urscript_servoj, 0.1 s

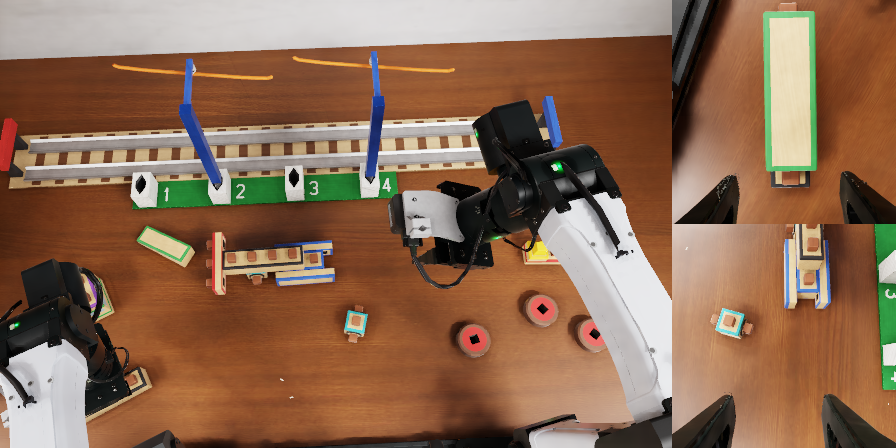R joints 13 87 81 -73 -31 -77, 273 -96 212, 3 55 -84, 100 3 6, 44. L joints 24 65 44 -71 -13 -94, 125 346 102, -11 20 -97, 89 46 -1, 50. Camera 29 22 899, 37 -1 -93, -4 -100 0
servoj([0.2334, 1.5225, 1.4053, -1.2686, -0.5460, -1.3400]) # right
rq_move(136) # right
servoj([0.4119, 1.1350, 0.7680, -1.2312, -0.2335, -1.6466]) # left
rq_move(118) # left

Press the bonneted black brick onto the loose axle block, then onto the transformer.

rq_move(134) # right
servoj([0.4089, 1.1447, 0.7768, -1.2288, -0.2600, -1.6524]) # left
rq_move(116) # left
